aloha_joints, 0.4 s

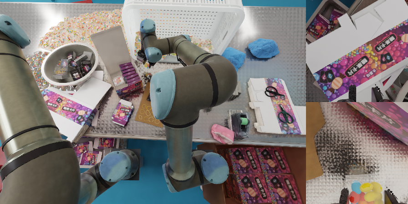R joints 103 -57 88 -125 -87 45, 624 97 62, 4 7 -100, 50 86 8, 42. L joints 126 -95 93 -88 -91 90, 291 575 339, 0 0 -100, 81 59 0, 20. Camera 34 38 852, 37 2 -93, 1 -100 -2
[2.194, -1.658, 1.622, -1.536, -1.580, 1.579, 0.23, 1.806, -0.994, 1.545, -2.178, -1.524, 0.779, 0.48]

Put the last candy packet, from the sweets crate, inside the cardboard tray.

[2.194, -1.658, 1.622, -1.536, -1.580, 1.579, 0.22, 1.826, -1.080, 1.474, -1.987, -1.565, 0.985, 0.37]
